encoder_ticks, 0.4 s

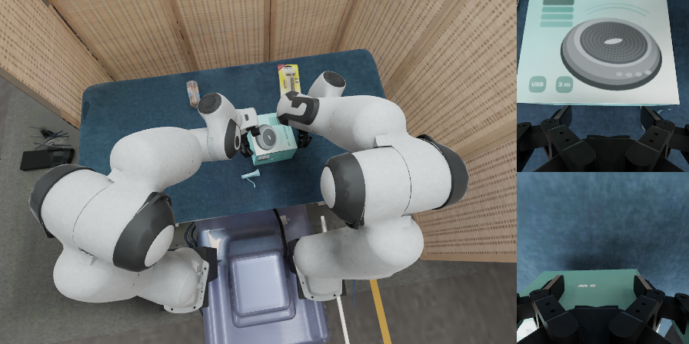R joints -6 6 7 -142 22 142 19, 454 -204 116, -7 24 -97, -99 -16 3, 85. L joints -23 5 -8 -143 -29 156 31, 431 -23 142, 5 -27 -96, -99 -15 -1, 85. Camera 20 -35 1074, 30 -2 -95, -8 -100 -1
1982,2121,2130,432,2298,3668,2268,85,1786,2108,1959,424,1722,3826,2400,85

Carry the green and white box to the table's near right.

1934,2122,2097,430,2339,3653,2184,85,1716,2233,1934,560,1778,3840,2305,85
